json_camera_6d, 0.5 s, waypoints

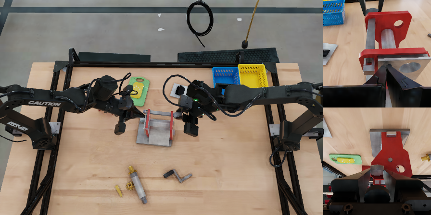R 64 26 968, -63 24 74, -13 91 -40, 24. L -72 31 972, 84 31 44, -12 91 -40, 0. Camera 1028, -1 -41 -91
{"right": {"position": [0.064, 0.026, 0.968], "rotation": [0.769, 0.345, 0.538, -0.127, 0.907, -0.401], "gripper": 0.024}, "left": {"position": [-0.072, 0.031, 0.972], "rotation": [0.522, -0.283, -0.805, -0.122, 0.909, -0.399], "gripper": 0.000}}

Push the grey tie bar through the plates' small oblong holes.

{"right": {"position": [0.060, 0.026, 0.968], "rotation": [0.763, 0.346, 0.546, -0.122, 0.907, -0.404], "gripper": 0.000}, "left": {"position": [-0.072, 0.031, 0.972], "rotation": [0.518, -0.282, -0.807, -0.127, 0.908, -0.399], "gripper": 0.000}}
